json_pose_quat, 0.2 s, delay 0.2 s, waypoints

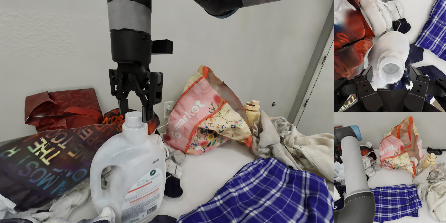R 625 325 305, 0 0 -100, -90 -43 0, 66. Camera 358 403 404, 80 -50 -32, -51 -86 5
{"arm": {"position": [0.625, 0.325, 0.305], "rotation": [0.002, 0.844, -0.536, 0.000], "gripper": 0.066}}

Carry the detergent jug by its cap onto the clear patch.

{"arm": {"position": [0.625, 0.325, 0.297], "rotation": [-0.001, 0.844, -0.537, -0.001]}}
